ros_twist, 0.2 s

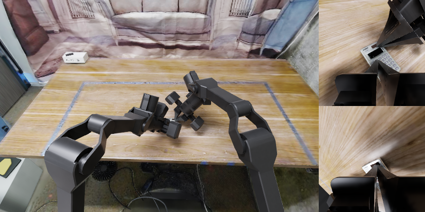R 492 -24 21, 13 45 -89, -57 -70 -43, 0. L 455 14 22, 50 -51 -70, -55 -81 20, 0. Camera -13 25 630, 69 4 -72, 3 -100 -2

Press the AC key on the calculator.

right_twist: {linear: {x: 0.000, y: -0.003, z: 0.000}, angular: {x: 0.00, y: 0.00, z: 0.00}}
right_gripper: {position: 0.000}
left_twist: {linear: {x: 0.010, y: -0.006, z: 0.038}, angular: {x: 0.00, y: 0.01, z: 0.00}}
left_gripper: {position: 0.000}
